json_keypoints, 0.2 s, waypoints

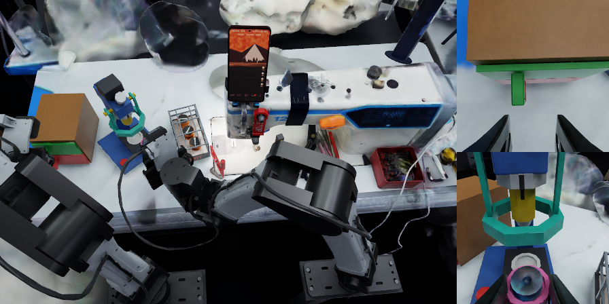R 302 214 121, 82 55 -18, 56 -83 0, 30. L 286 454 115, 55 -7 -83, -8 -100 4, 34. Camera -105 65 826, 47 -4 -88, -8 -100 0
{"right": {"points": [204.2, 148.1, 142.8, 288.4, 234.6, 121.2, 316.1, 193.2, 121.2]}, "left": {"points": [219.9, 463.2, 214.8, 284.2, 427.6, 116.2, 288.4, 481.2, 114.3]}}

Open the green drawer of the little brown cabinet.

{"right": {"points": [202.7, 150.0, 136.1, 286.3, 235.5, 111.6, 312.2, 198.2, 111.8]}, "left": {"points": [225.4, 467.3, 219.4, 292.6, 436.0, 121.1, 295.0, 491.0, 120.7]}}
